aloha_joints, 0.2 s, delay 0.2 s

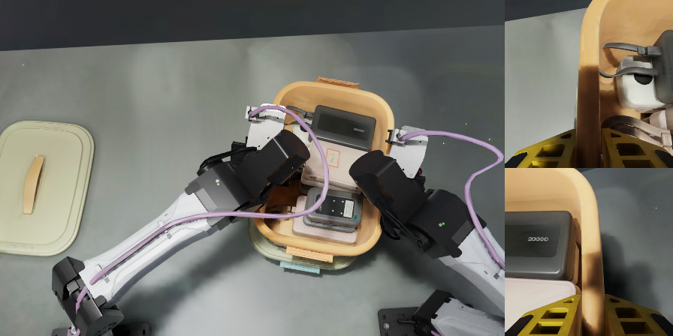R joints 42 70 75 -63 34 48, 270 -225 270, 70 -13 -70, -25 -97 -7, 14. L joints -57 107 109 -54 -27 -36, 319 -21 267, 68 -22 -70, -24 -97 7, 14. Camera -13 27 1118, 32 -2 -95, -6 -100 0
[-0.998, 1.867, 1.909, -0.946, -0.466, -0.620, 0.14, 0.727, 1.215, 1.307, -1.103, 0.602, 0.833, 0.14]

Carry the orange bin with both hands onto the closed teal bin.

[-0.986, 1.872, 1.827, -0.921, -0.514, -0.592, 0.00, 0.724, 1.253, 1.227, -1.010, 0.575, 0.803, 0.00]
